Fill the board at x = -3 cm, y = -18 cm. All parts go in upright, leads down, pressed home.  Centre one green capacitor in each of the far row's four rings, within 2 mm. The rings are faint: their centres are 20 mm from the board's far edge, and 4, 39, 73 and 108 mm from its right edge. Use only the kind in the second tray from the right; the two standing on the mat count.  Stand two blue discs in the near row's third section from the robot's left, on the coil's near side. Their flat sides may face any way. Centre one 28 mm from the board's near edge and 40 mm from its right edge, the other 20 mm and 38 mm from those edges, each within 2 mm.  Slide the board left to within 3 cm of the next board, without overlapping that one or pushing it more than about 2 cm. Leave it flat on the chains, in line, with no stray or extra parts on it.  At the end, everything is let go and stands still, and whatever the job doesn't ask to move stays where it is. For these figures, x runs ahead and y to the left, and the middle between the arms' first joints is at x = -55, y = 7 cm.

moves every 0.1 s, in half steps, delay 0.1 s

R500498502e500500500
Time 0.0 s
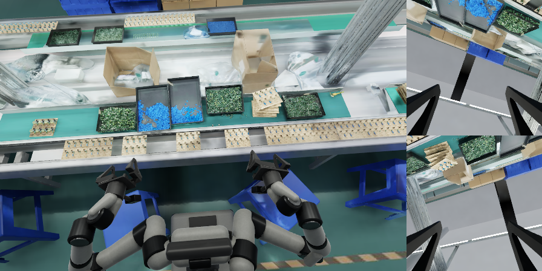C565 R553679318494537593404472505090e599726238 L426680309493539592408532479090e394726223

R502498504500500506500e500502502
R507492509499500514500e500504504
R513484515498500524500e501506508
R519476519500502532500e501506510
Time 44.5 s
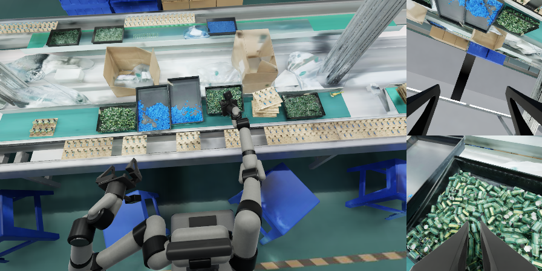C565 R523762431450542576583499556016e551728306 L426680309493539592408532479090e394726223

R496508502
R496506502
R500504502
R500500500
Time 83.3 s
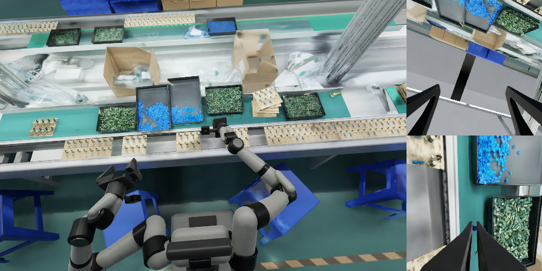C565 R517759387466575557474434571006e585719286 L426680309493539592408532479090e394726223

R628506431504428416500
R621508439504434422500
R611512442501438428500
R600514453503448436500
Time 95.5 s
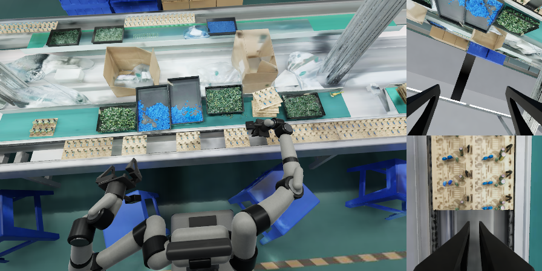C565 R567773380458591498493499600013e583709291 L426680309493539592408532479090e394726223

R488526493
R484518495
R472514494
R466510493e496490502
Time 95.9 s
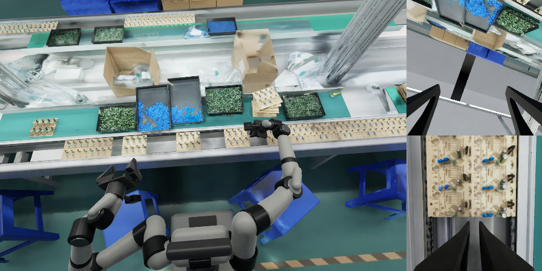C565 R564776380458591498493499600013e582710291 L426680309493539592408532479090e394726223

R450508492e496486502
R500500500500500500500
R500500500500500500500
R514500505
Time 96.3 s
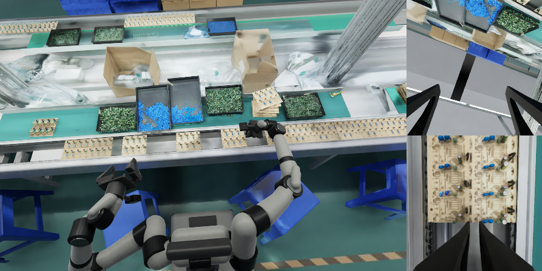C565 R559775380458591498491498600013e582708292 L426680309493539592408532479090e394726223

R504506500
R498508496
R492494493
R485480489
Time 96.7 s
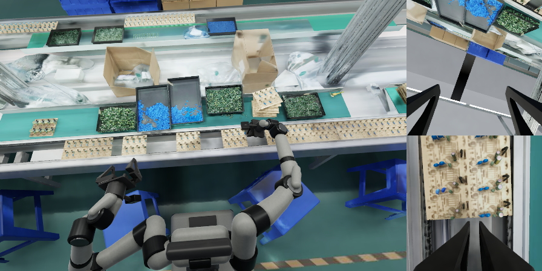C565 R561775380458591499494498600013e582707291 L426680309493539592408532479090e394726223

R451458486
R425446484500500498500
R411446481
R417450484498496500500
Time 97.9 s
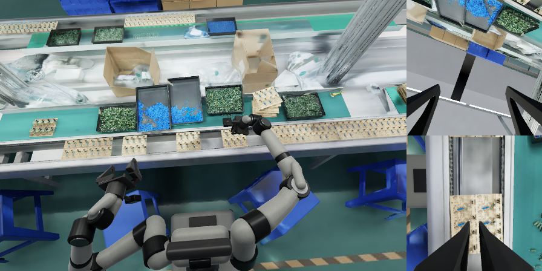C565 R536756375458591498492499600013e583696289 L426680309493539592408532479090e394726223

R498502496
hold
R500502498
R500502498
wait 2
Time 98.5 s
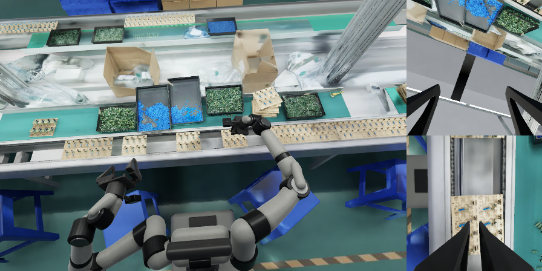C565 R536756374458591497492500600013e583696289 L426680309493539592408532479090e394726223

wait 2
R516504503500500498540
R532506504500500498540
R562518507501500492527
R587530511501502486507
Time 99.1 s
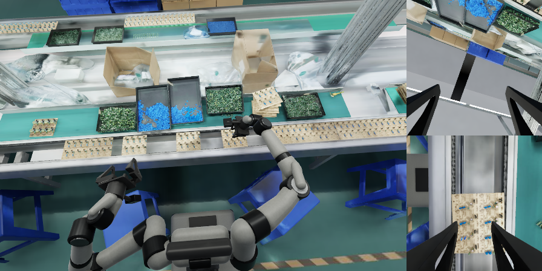C565 R538756374459591496491500600048e583696289 L426680309493539592408532479090e394726223

R599544511501504484500
R595550511501502484500
R580552508501500486500
R566552507501500488500
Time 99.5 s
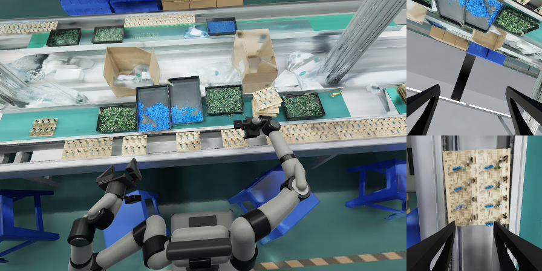C565 R558765376471596498492500600052e584699289 L426680309493539592408532479090e394726223

R542552505501500492500
R524552506
R504542504
R498534504
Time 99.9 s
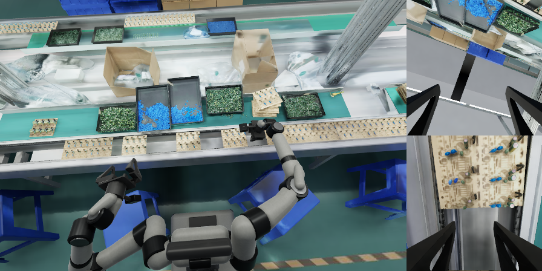C565 R564773377475597497493501600052e583702289 L426680309493539592408532479090e394726223

R496522504
R498518504
R500510504
R500506504
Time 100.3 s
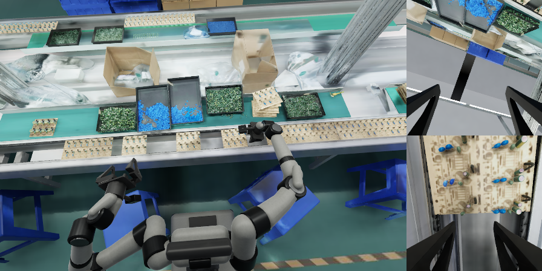C565 R564777377474597497493501600052e583704290 L426680309493539592408532479090e394726223

R500504504
R500502504
R502502504
hold
hold
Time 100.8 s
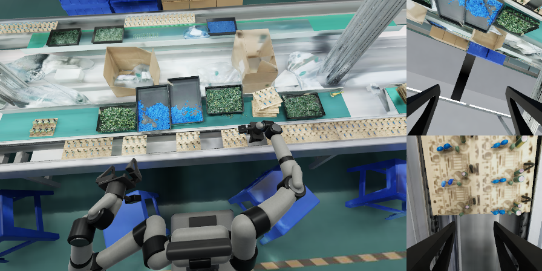C565 R564777377474597497492501600052e583704290 L426680309493539592408532479090e394726223

hold
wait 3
R496504498
R490508497
R492508495
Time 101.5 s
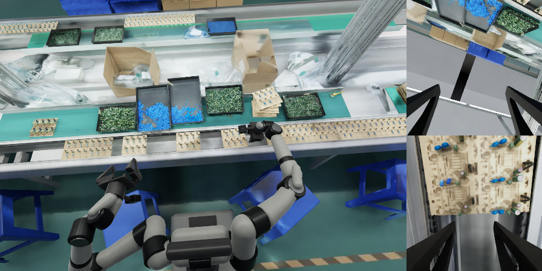C565 R564778377474597498493500600052e583705290 L426680309493539592408532479090e394726223

R488506495
R483508493
R479506492
R478504494
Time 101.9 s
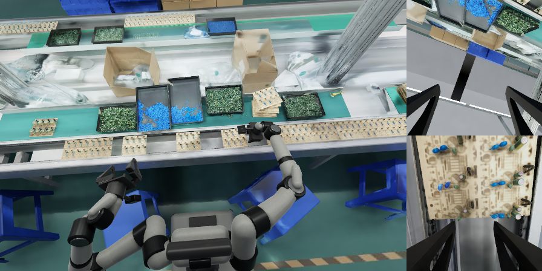C565 R562779377474597498493500600052e583705290 L426680309493539592408532479090e394726223

R480500497
R478500496
R476500494
R476500494
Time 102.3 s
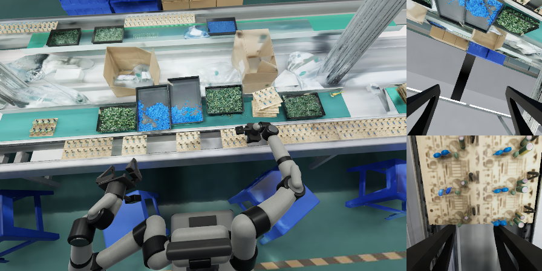C565 R560780377475597498493500600052e583705290 L426680309493539592408532479090e394726223

R478500496
R478498496
R476496496
R476494498
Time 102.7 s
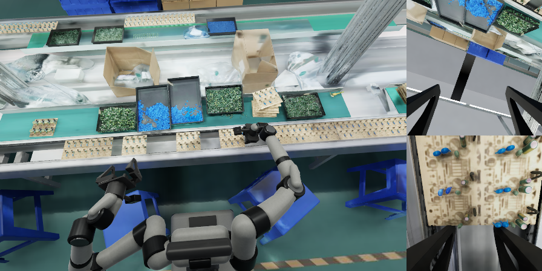C565 R557780376475597498493501600052e582705290 L426680309493539592408532479090e394726223

R478494498
R476496498
R474496496
R476496496
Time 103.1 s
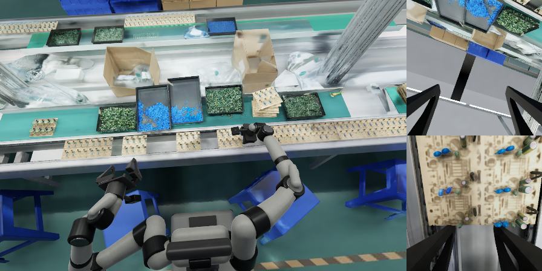C565 R554780376475597498493501600052e582705291 L426680309493539592408532479090e394726223

R476496496
R478496496
R476496496
R476496496
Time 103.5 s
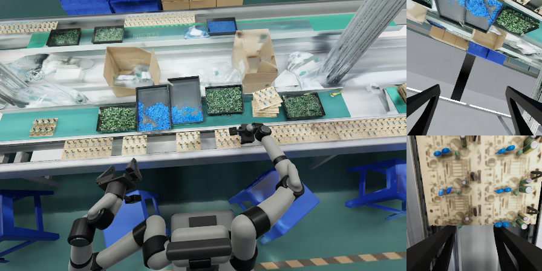C565 R551780376475597498493500600052e582705291 L426680309493539592408532479090e394726223

R476496496
R476496496
R476496496
R476496496
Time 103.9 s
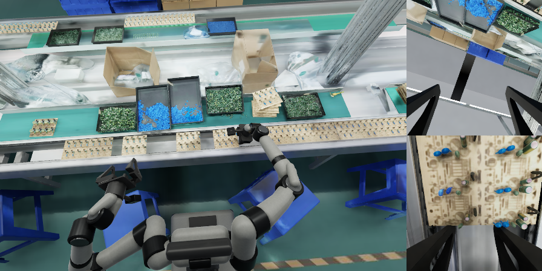C565 R548780375475597498493500600052e581705291 L426680309493539592408532479090e394726223

R476496496
R476496496
R476496496
R476496496
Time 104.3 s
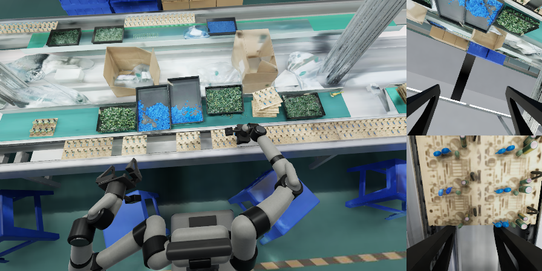C565 R546780375475597498493500600052e581705292 L426680309493539592408532479090e394726223

R476496496
R478496494
R476498494
R476498494
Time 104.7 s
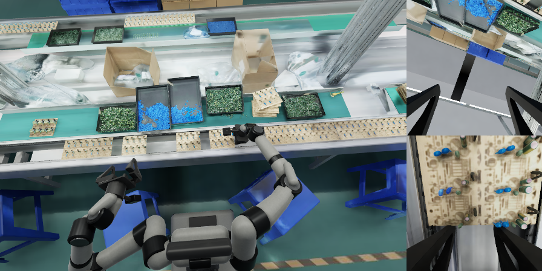C565 R543780375475597498493500600052e580705292 L426680309493539592408532479090e394726223

R476496496
R476496496
R478496496
R476496494
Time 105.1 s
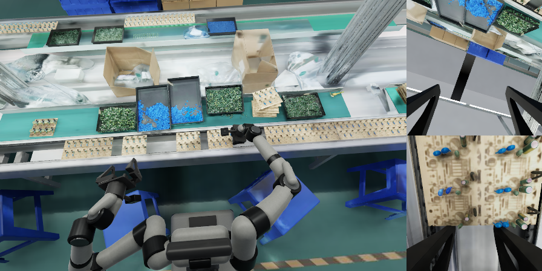C565 R540781375474597498493500600052e579705293 L426680309493539592408532479090e394726223

R476496494
R476496494
R478496494
R476498494
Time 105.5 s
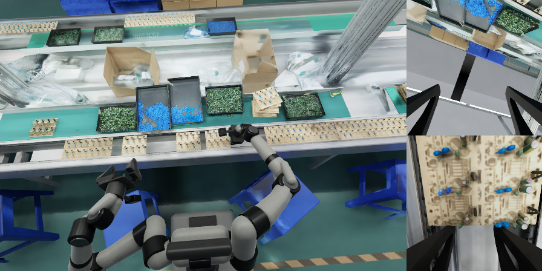C565 R537780374474597498493500600052e579706293 L426680309493539592408532479090e394726223

R476496494
R482496495
R488496495
R494496498
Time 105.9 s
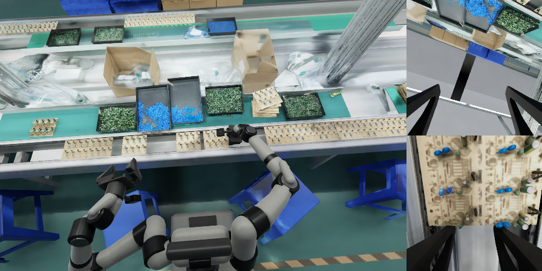C565 R535781374474597498493500600052e578706294 L426680309493539592408532479090e394726223

R494496498
R494496498
R494496498
R496498496
R496500496
hold
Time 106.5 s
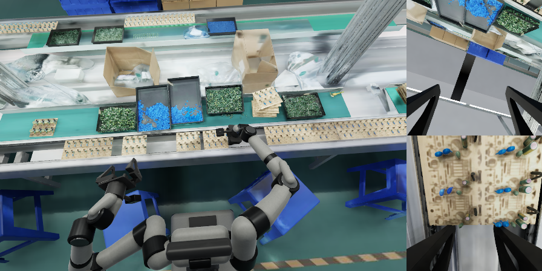C565 R534780374474597498492500600052e578705294 L426680309493539592408532479090e394726223

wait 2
R514490501
R528482502
R528448502499500510500
R526422500499500518500
